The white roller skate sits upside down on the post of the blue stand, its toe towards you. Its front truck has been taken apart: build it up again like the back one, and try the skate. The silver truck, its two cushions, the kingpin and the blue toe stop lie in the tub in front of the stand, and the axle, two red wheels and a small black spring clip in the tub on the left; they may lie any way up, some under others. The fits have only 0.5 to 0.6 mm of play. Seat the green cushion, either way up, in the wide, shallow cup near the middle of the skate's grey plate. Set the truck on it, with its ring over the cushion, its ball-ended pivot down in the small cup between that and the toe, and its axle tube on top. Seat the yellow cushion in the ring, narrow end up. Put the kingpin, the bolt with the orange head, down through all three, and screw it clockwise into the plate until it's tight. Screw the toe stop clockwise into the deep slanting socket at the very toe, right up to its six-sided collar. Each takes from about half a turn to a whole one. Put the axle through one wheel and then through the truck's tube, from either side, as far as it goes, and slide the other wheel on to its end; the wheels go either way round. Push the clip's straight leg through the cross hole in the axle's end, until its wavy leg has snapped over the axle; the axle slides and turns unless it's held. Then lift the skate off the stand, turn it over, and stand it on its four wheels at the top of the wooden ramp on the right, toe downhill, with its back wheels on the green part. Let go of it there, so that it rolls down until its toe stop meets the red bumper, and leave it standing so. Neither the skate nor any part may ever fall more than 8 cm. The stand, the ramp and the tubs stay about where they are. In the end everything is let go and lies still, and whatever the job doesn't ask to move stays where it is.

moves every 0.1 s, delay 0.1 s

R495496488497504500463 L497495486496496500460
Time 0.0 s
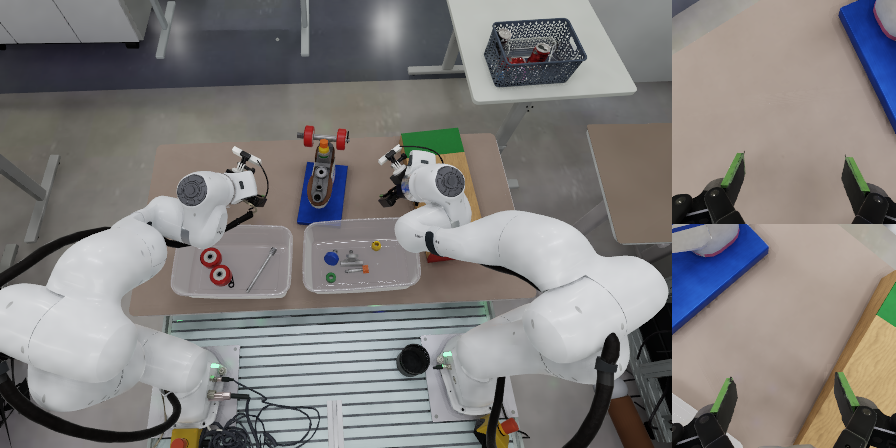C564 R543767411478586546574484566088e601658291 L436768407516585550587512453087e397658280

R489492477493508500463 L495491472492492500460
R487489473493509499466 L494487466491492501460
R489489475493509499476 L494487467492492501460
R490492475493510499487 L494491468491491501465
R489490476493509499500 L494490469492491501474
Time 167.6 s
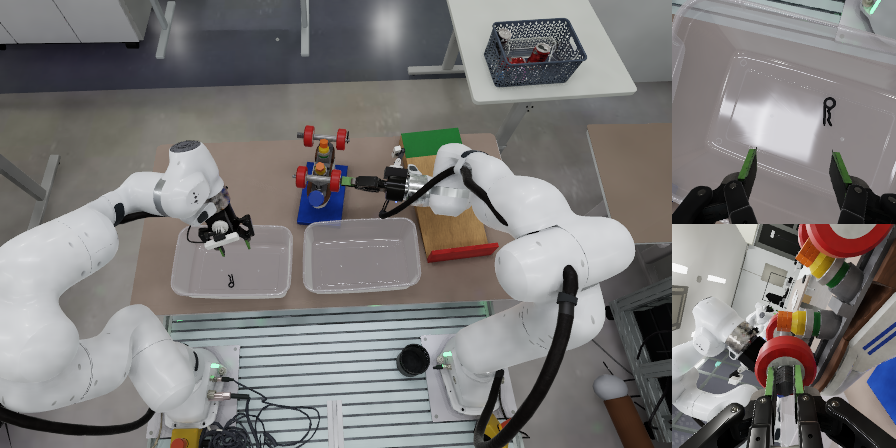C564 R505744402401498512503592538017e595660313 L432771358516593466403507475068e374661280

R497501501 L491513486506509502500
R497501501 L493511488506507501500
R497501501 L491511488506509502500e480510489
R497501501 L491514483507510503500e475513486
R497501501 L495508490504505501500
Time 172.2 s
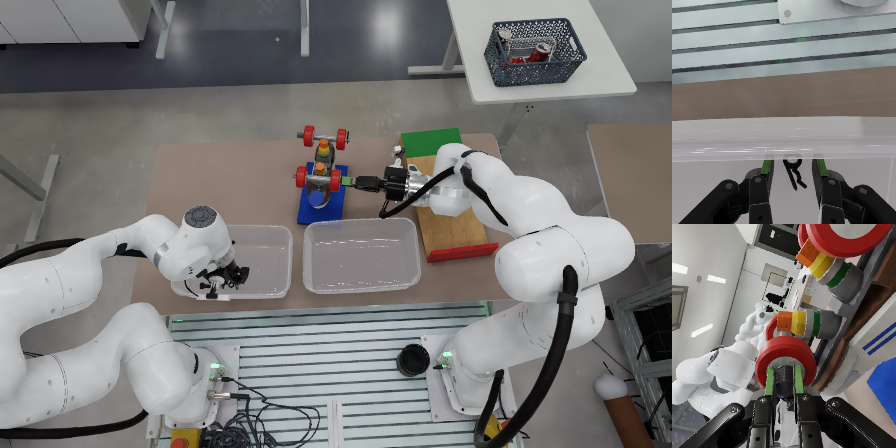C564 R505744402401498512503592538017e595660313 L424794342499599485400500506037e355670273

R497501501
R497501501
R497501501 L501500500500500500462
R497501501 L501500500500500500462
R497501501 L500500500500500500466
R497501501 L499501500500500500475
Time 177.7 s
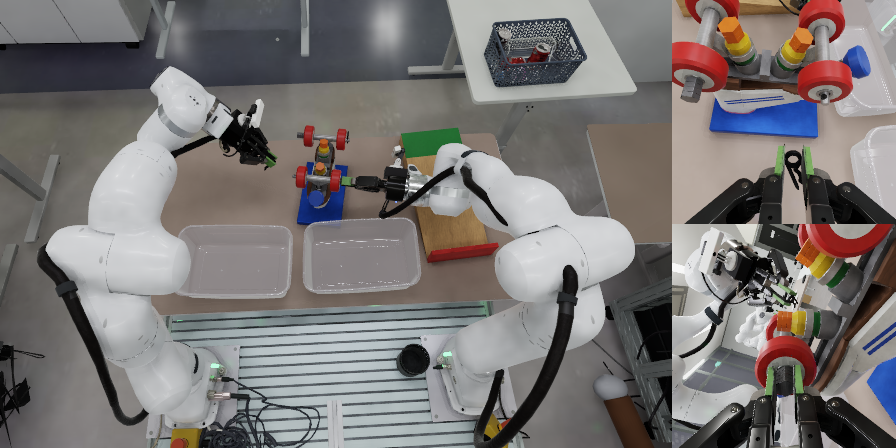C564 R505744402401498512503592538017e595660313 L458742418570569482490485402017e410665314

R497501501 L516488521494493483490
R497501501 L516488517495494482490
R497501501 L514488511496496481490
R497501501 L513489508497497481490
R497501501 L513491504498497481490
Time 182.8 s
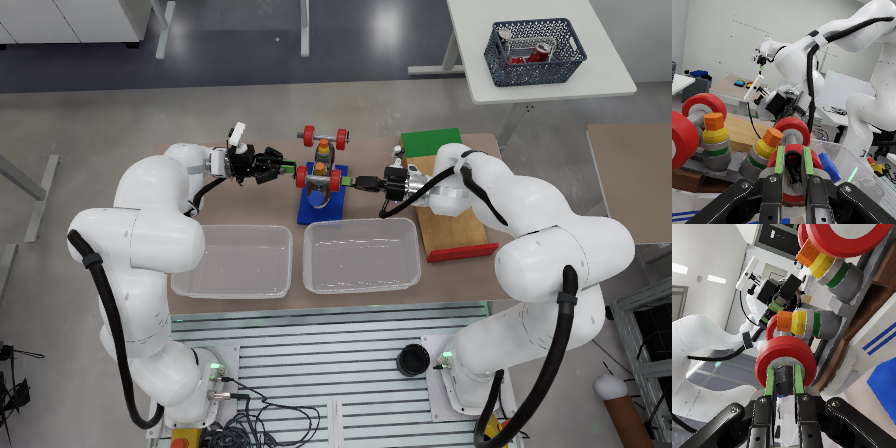C564 R505744402401498512503592538017e595660313 L473737408599489488485475404017e412670324

R497501501 L500507496
R497501501 L500506496
R497501501 L500505497
R497501501 L500504497
R497501501 L500504498
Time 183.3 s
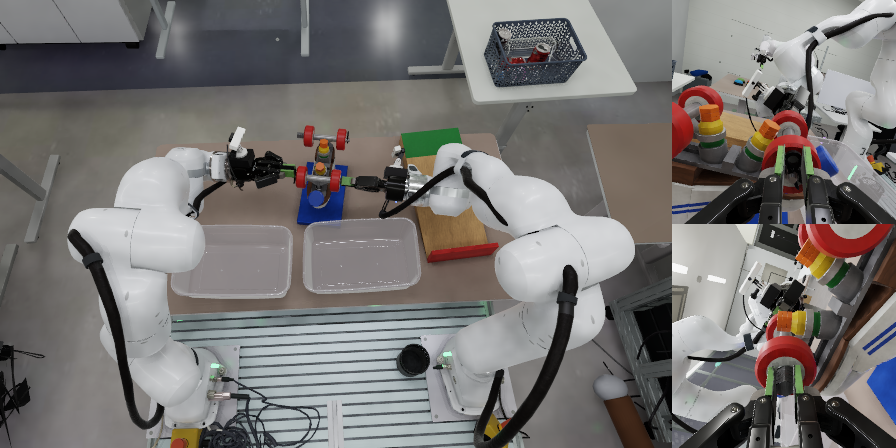C564 R505744402401498512503592538017e595660313 L473739407599489488485475404017e412670324

R497501501 L500503498
R497501501 L500503498
R497501501 L500503498
R497501501 L500503498
R497501501 L500503498
R497501501 L500503498
R497501501 L500503498
R497501501 L501501500
R497501501 L501498502
R497501501 L501498502
R497501501 L501498502
R497501501
R497501501
R497501501
R497501501
R497501501
R497501501
R497501501500500500516 L500500500500500500514
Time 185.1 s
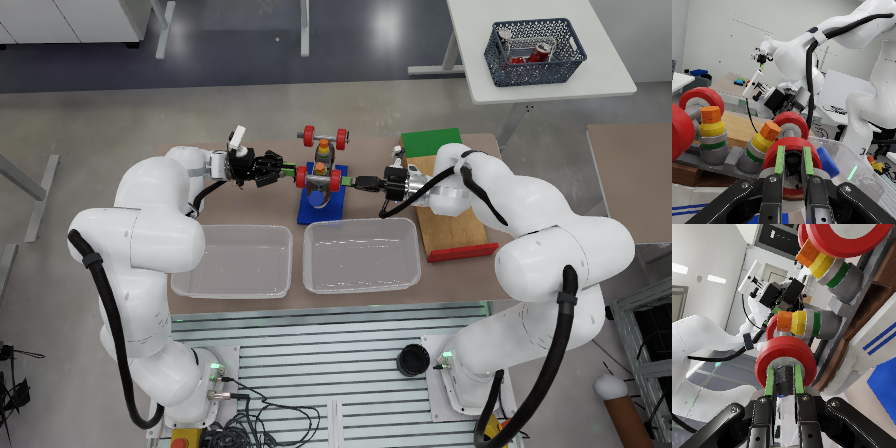C564 R505744402401498512503592538017e595660314 L473739407599489488485475404017e412670324

R497501501500500500516 L500501500500500500512
R497501501500500500516 L500501500500500500512
R499502501500500499508
R516500500499501497540 L492497503498498502532
R531498499499501495540 L484495505497496505533
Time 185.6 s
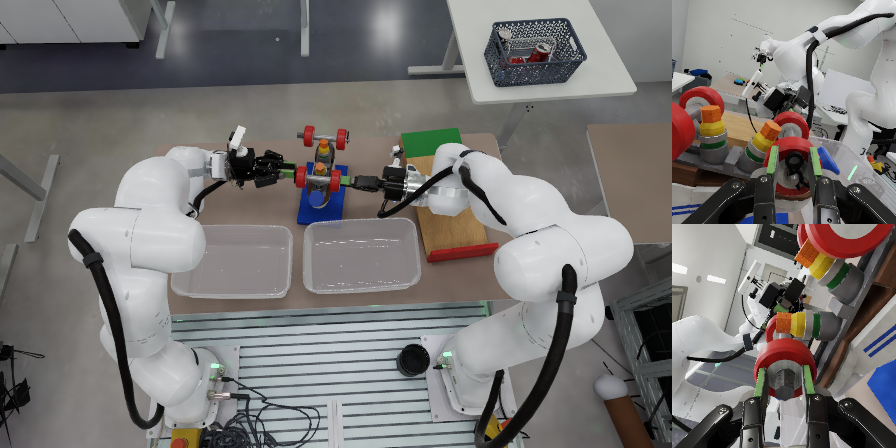C564 R505744403401499512504592538033e595660313 L473739408599489488486474404031e412670323

R534495498499500496540 L482494504497496506529
R528491502497500491540 L495491501495494509520
R524490509495501484539 L508491503493492513511
R529483514495502480529 L513486503492490516500
R530482512494502481520 L508485502492491515500
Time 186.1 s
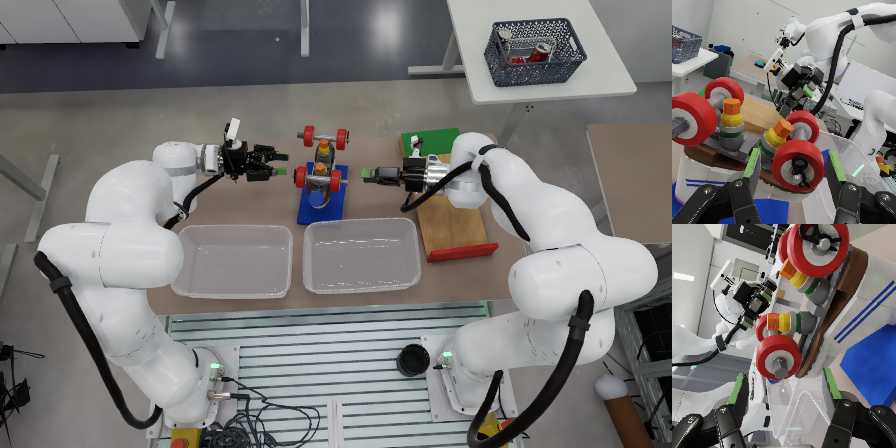C564 R519741407403518514522592534073e599658303 L470735411600505499501464407061e404664313

R529490512494501482510 L507489502492491515500
R529489513494501481500 L510491503492491515500
R529486512494502481500 L510489503492490515500
R530486512495502481500 L508489502492491515500
R530487512495502481500 L507491503492491515500
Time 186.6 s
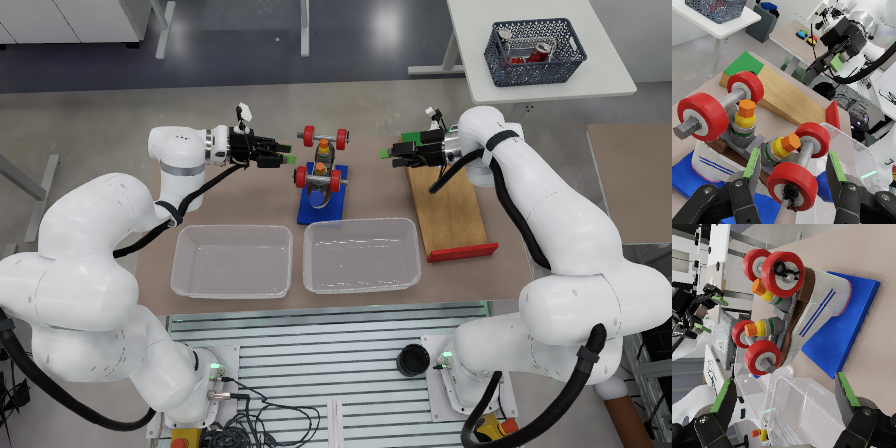C564 R534733414415550515552581525088e601658294 L474728413594532513527454416061e393659297

R530487513494502481500 L508490504492491515500
R529486512494502481500 L508493504492491515500
R530487512494502481500 L508493503492491515500
R531488514494502481500 L507496504492491515500
R530487514494502481500 L507498504492491515500
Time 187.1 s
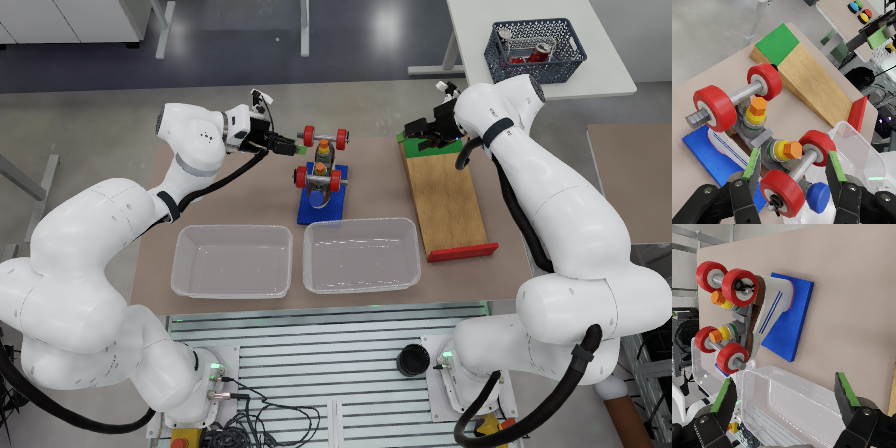C564 R549726421437577513578561517088e601658295 L478724415580557521552452430061e392658293

R530486513494502481500 L507503505491491515500
R531486513494502481500 L508506505491490516500
R531486513494502481500 L507509505492491516500
R531486514494502481500 L507509505492491516500
R531485514494502481500 L506512506492491515500
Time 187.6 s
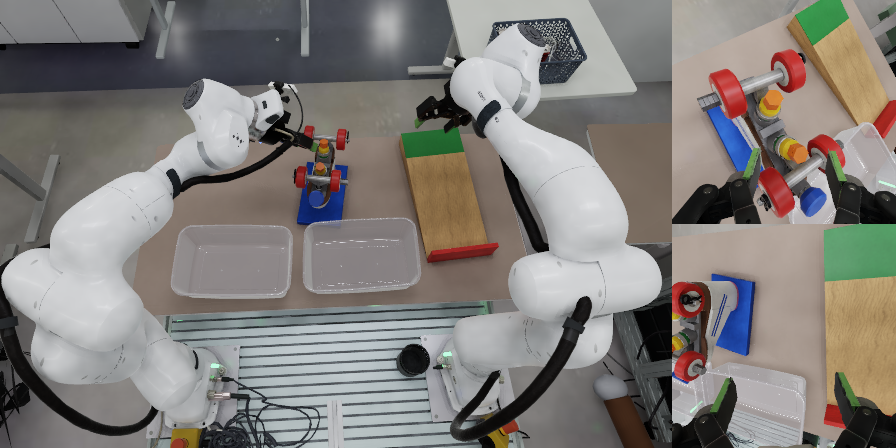C564 R564719429467594508594533511088e599658304 L483726417558579521575459448061e399659296

R531484514494502481500 L507513506492491515500
R531484514494503481500 L508513505492491515500
R528486512495503483500 L506511505493491514500
R519490508497502488500 L504506504495494509500
R508495503499501495500 L504507503495494510500
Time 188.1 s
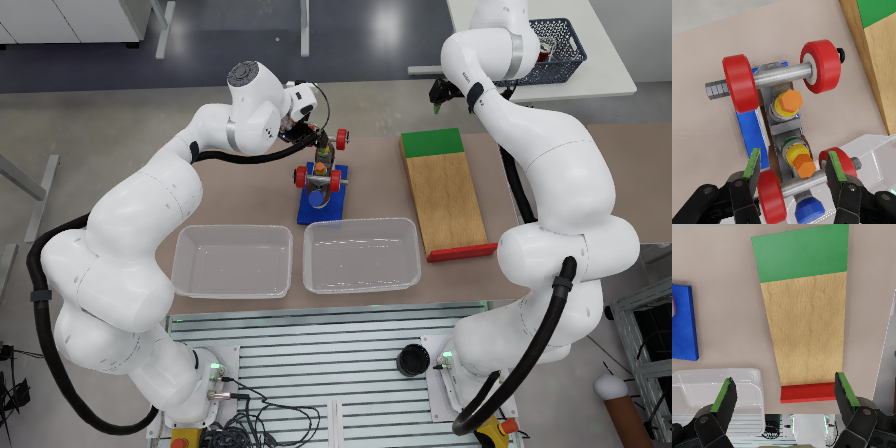C564 R577713436496600501600504506088e598661318 L486732420536592516589472465061e408661303

R502499499 L505511503493492513500
R502500498 L508512505493492515500
R502500498 L509509505494493512500
R502500499 L503506504495494509500
R502500499 L501501502497497505500
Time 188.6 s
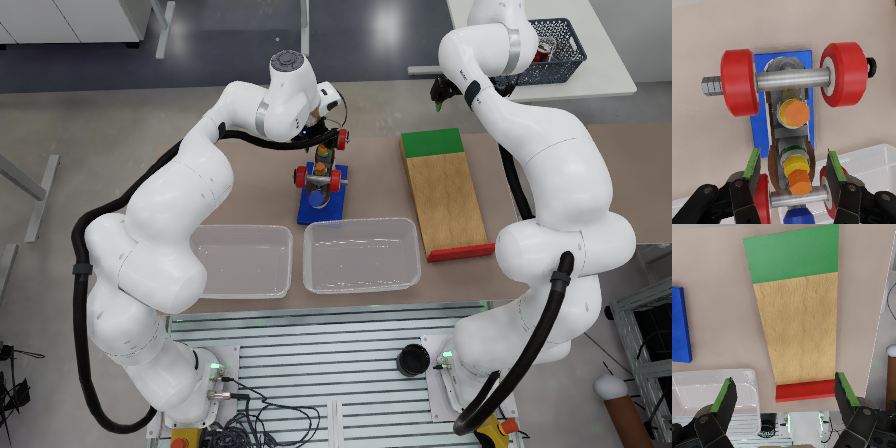C564 R578712437500600500600500506088e598662320 L489737421515599508597487479061e419666312

L502503502498498504500
L501504501497497506500
L503505502497496507500
L505505503497496507500
L503504502497497506500
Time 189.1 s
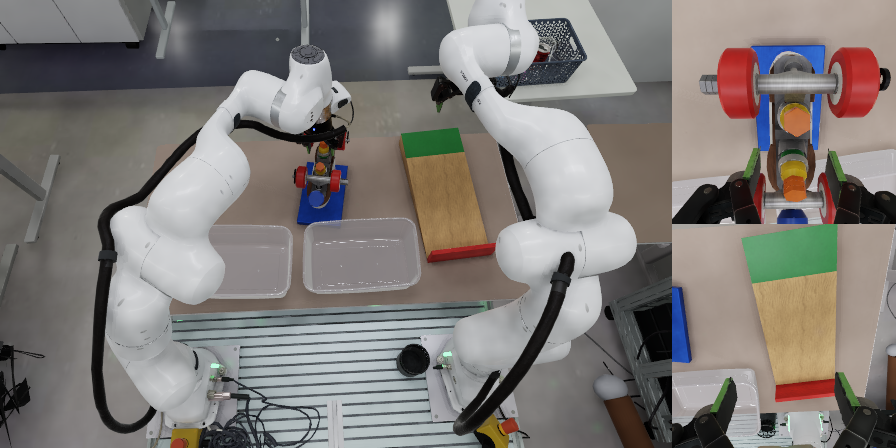C564 R579711437500600500600500505088e598661319 L490739422505600503599495486061e425671318

L500501501498498503500
hold
hold
hold
hold
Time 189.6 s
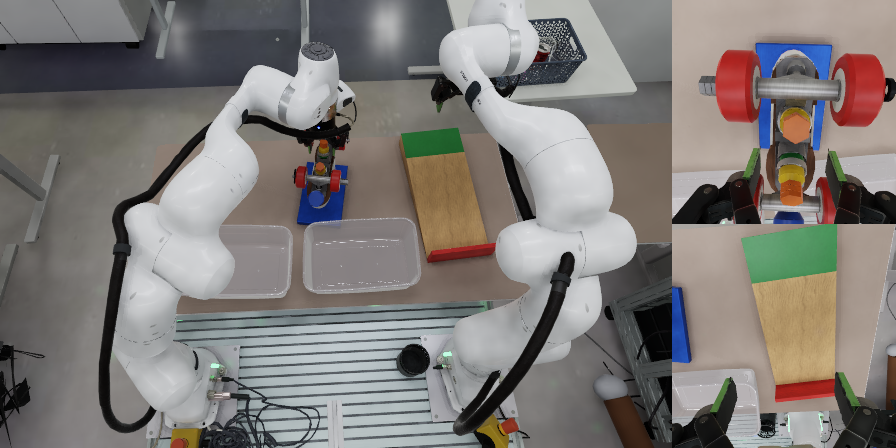C564 R579712437500600500600500505088e598661319 L491740423500600500599500489061e428674321

hold
hold
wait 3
L500514499
L500525499500501501500
L501529499
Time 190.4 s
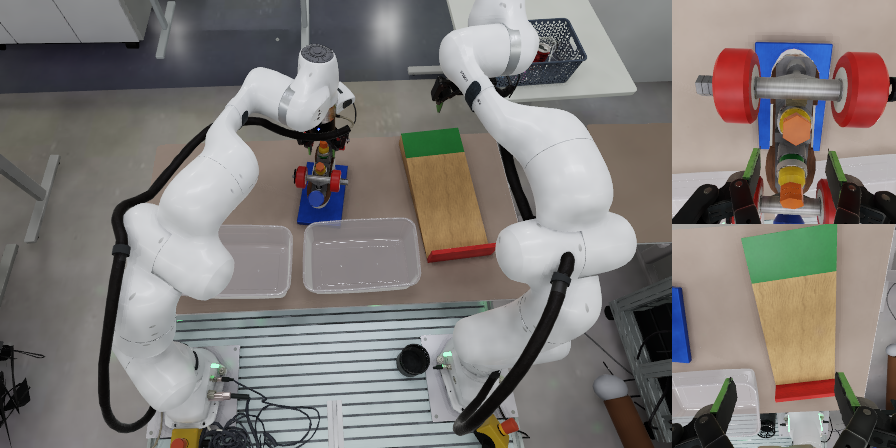C564 R579712437500600500600500505088e598661319 L491743422500600500599500489061e428673321

L501514500
L499509501
L499511501
L500515500
L501511500
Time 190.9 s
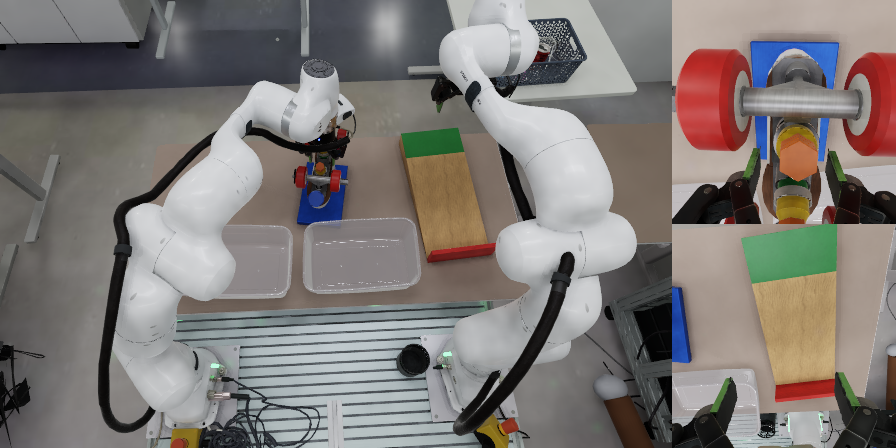C564 R579712437500600500600500505088e598661319 L491752422500600500599500488061e429674321

L500508501
L500507501
L500508501
L501508501
L501507501
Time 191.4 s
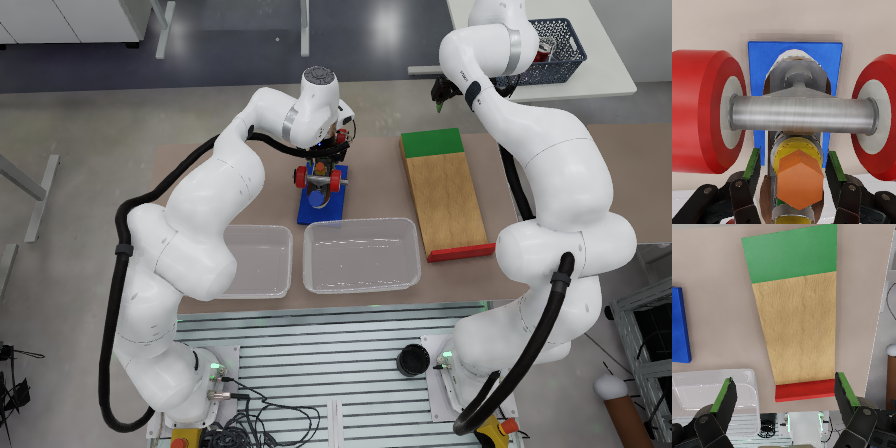C564 R579712437500600500600500505088e598661319 L491756422500600500599500488061e429674321

L501504501
hold
L500500500500501500460
L500500500500501500460
L500500500500500500460
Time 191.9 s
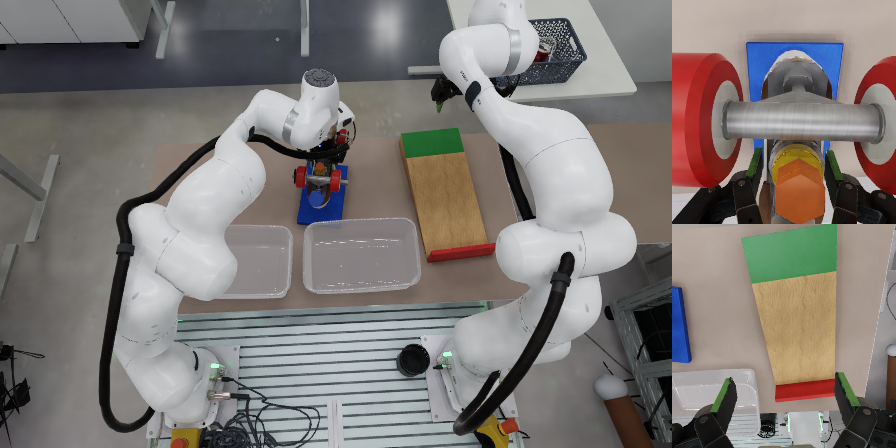C564 R579712437500600500600500505088e598661319 L491758422500600500599500487053e429674321

L500500500500500500460
L500500500500500500460
L500500500500500500460
L500500500500500500460
L501500500
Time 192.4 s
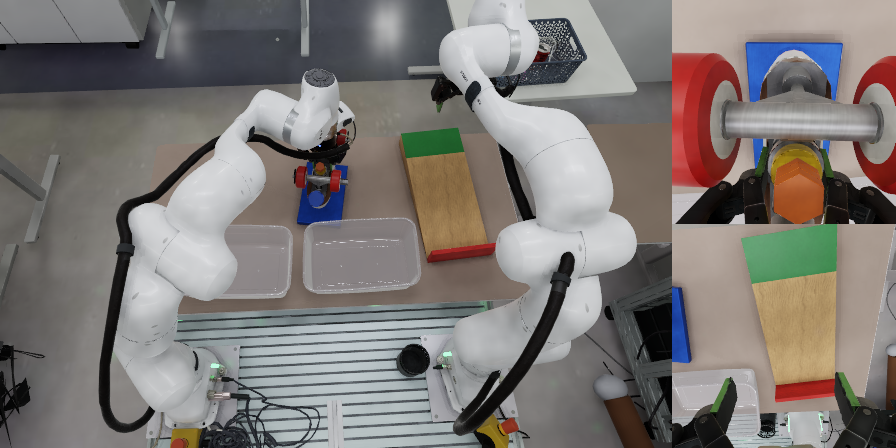C564 R579711437500600500600500505088e598661319 L491758422500600500599500488045e429674321

L501496499
L501493499
L501489499
L500486499
L500483499
L500481499
L500481499
L500482500
L501487500
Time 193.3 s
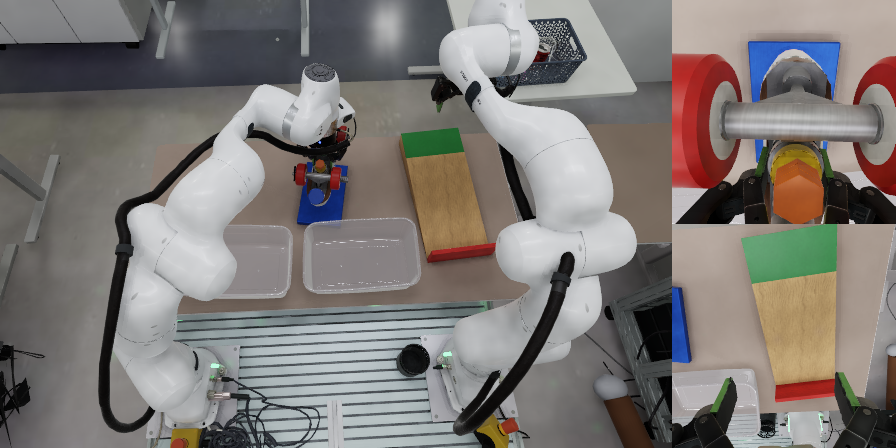C564 R579711437500600500600500505088e598661319 L491753422500600500599500488045e429674321

L501491500
L501494500
L501493500
L501493500
L500494500
L500496500
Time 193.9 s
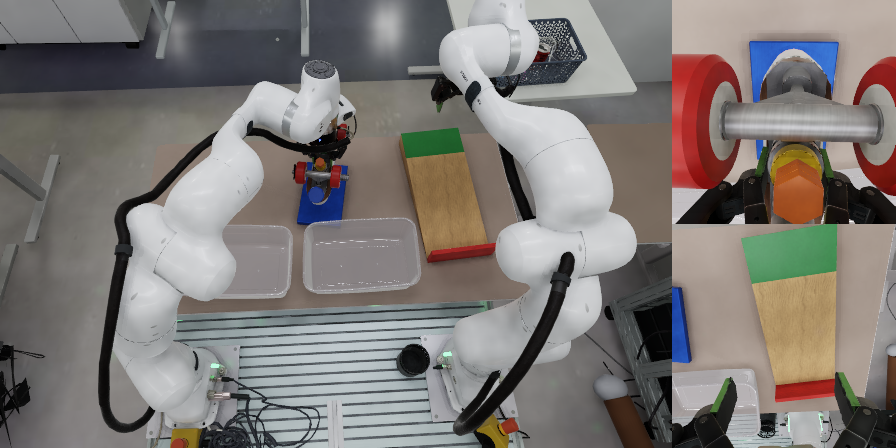C564 R579711437500600500600500505088e598661319 L491751422500600500599500488045e429674321

hold
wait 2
L500489500
L500478500
L500469500
L500470500
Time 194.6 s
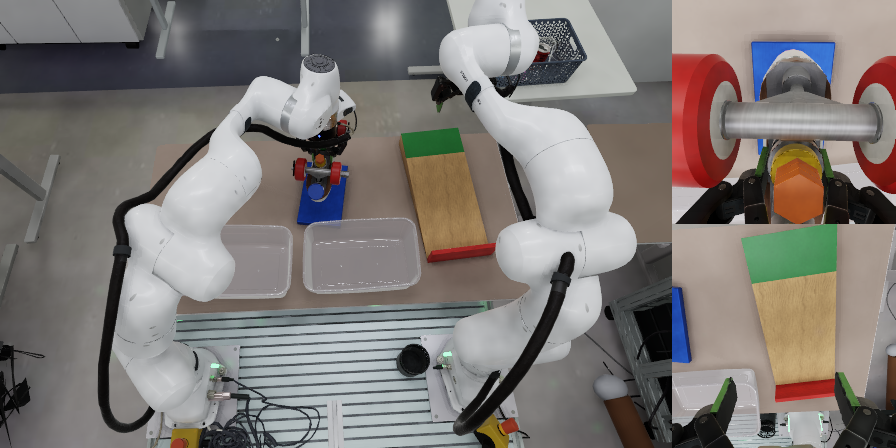C564 R579711437500600500600500505088e598661319 L491746422500600500599500487045e428673320

L500472500
L500474500
L500472500500500498490
L501469501500500496490
R489489497500500504500 L502477500499500492490
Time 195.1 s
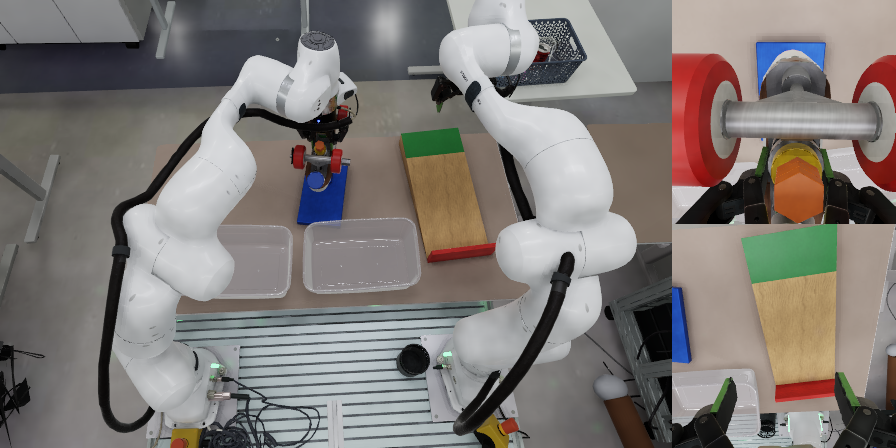C564 R579711437500600500600500505088e598661319 L492731422502600501599498487045e428673320

R479479494499500507500 L501487499498500489490
R473472491499500509500 L503496499498499487490
R482482494499500506500 L502499500499499491490
R482484496500500506500 L503496498500500492490
R478481495500500508500 L505496498499500490490
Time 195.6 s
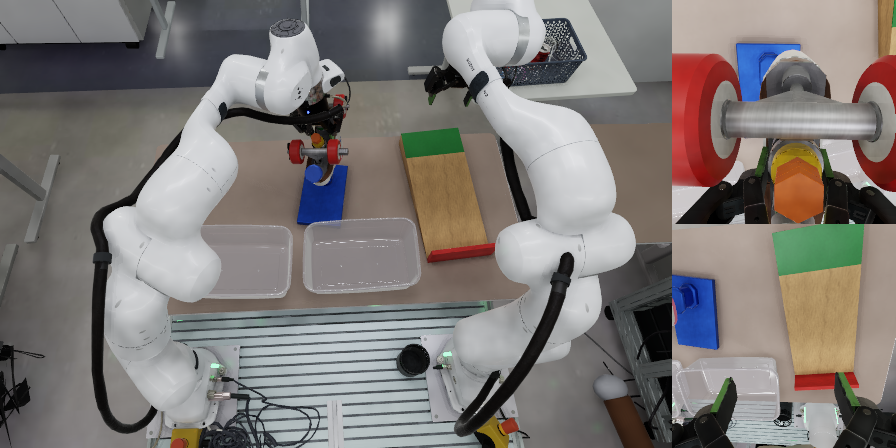C564 R570702433490599500599510505088e597661319 L492724422518598500598482488045e422669318

R473473493500500509500 L504495500499499487490
R483482494499500506500 L500498500499500491490
R482483495499499506500 L503497499500500491490
R477481495500499508500 L506496498499499489490
R473473493500500509500 L505494499499499487490
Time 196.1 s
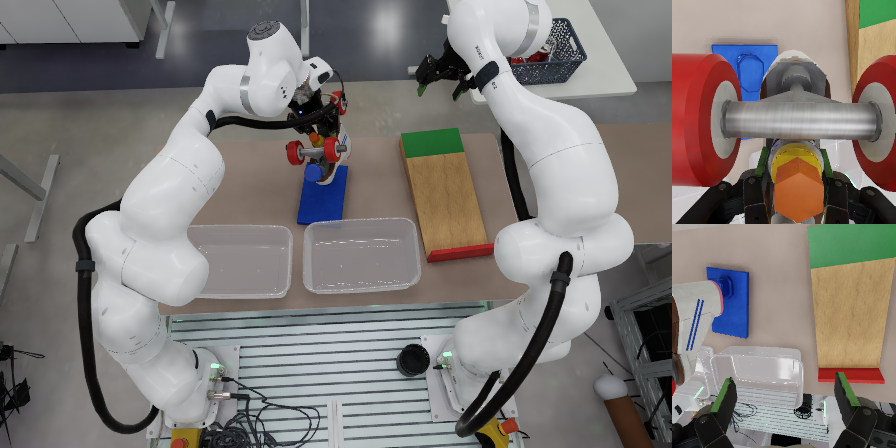C564 R559692430477597499597523505088e597662320 L494722421535594499593465488045e418667315

R483481494500500506500 L500497500499500492490
R483483495499500506500 L503497499499500491490
R478481496499500508500 L506495499499499489490
R473474493499500509500 L505494499499499486490
R482481495500500506500 L501496499499499491490
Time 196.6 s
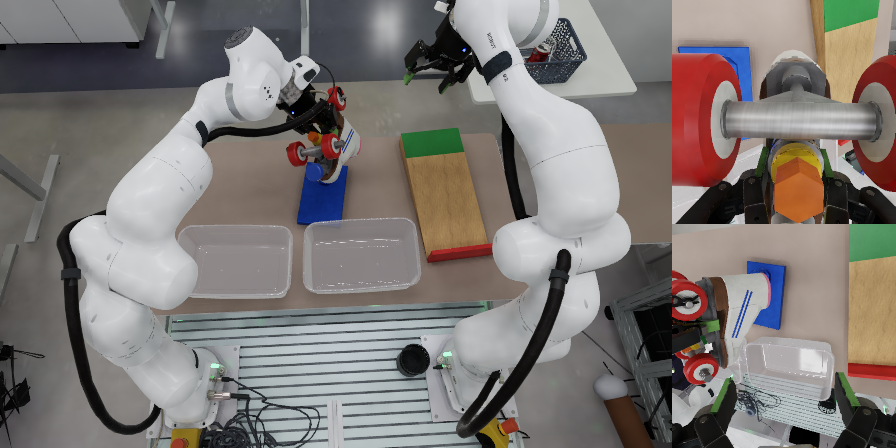C564 R548681427465594498593535505088e597662321 L496720421551586499585449488045e414665312

R482483495500500506500 L504496499499499491490
R478480495500500507500 L505495500499499490490
R473473493500500509500 L505493499499499487490
R482482495499500506500 L501496499499499491490
R483483496499500506500 L503495499499499491490
